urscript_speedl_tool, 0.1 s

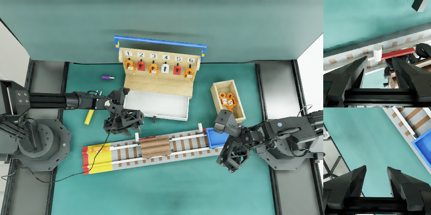R 204 833 123, -43 88 -18, 48 40 78, 32. L -92 968 236, 42 86 -28, 91 -40 14, 37. Camera 1035, 1 94 33, 100 -1 0

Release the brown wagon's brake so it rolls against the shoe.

speedl(in_tool([0.000, 0.000, 0.000, 0.00, 0.00, 0.00]), a=5) # right
rq_move(138) # right
speedl(in_tool([0.001, 0.000, 0.069, 0.00, 0.00, 0.00]), a=5) # left
rq_move(111) # left
